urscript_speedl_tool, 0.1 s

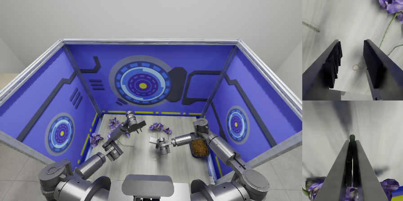R 38 1249 551, -8 94 32, -97 -14 19, 1. L -125 1074 587, 15 99 7, 90 -17 41, 26. Camera 1312, -1 75 67, 100 2 0

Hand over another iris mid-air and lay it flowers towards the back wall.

speedl(in_tool([0.000, 0.000, 0.000, 0.00, 0.00, 0.00]), a=5) # right
rq_move(255) # right
speedl(in_tool([0.015, -0.040, 0.056, 0.02, -0.04, -0.28]), a=5) # left
rq_move(188) # left
